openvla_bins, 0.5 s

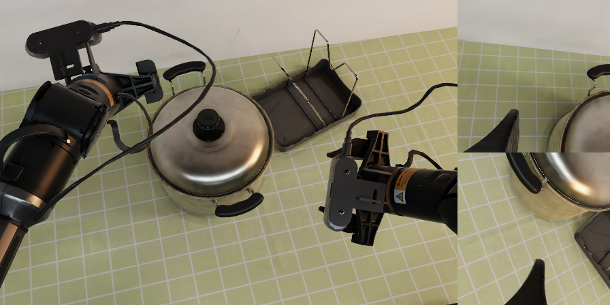R 147 43 635, -46 -2 89, 16 -99 6, 69. L -168 -95 646, -4 -29 96, 97 -24 -3, 100. Camera 821, 0 -44 -90

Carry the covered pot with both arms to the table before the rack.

92 134 132 121 129 81 175 160 100 161 119 120 123 255
